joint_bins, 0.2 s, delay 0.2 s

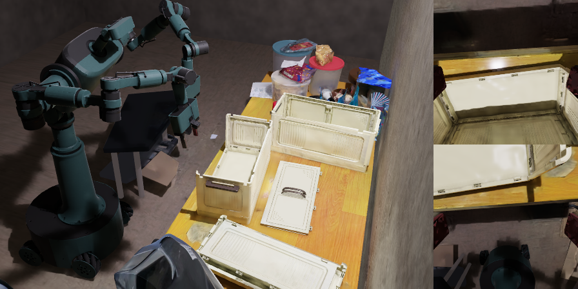R joints 42 89 165 59 -90 74 69, 730 -130 318, 17 -2 -99, -17 -99 -1, 86. L joints -79 99 48 -67 28 -69 -36, 660 71 320, 0 -1 -100, 16 99 -1, 86. Base. Head 0 75. Camera 1202 -1489 1272, -21 80 -56, 97 26 0

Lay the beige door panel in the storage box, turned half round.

128 128 128 128 128 128 128 255 128 128 128 128 128 128 128 255 135 125 128 128 128
